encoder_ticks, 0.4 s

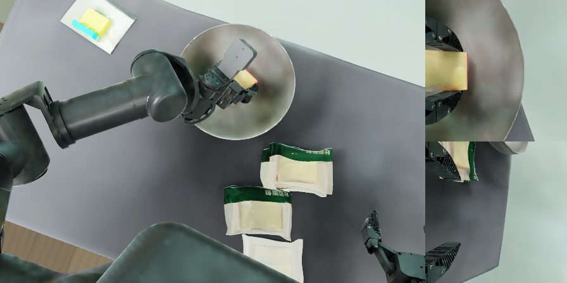R joints 63 -23 -22 -134 -26 17 7, 259 -345 183, 79 12 -60, 16 -99 1, 105. L joints -27 31 -56 -93 59 39 31, 467 65 67, 56 -25 -79, -41 -91 0, 67. Camera 155 31 947, 15 5 -99, 34 -94 0
2765,1783,1796,521,1750,2242,2128,105,1742,2404,1412,989,2724,2492,2397,67

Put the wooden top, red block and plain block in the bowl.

2765,1783,1796,521,1750,2242,2128,105,1766,2397,1393,1022,2674,2418,2366,60
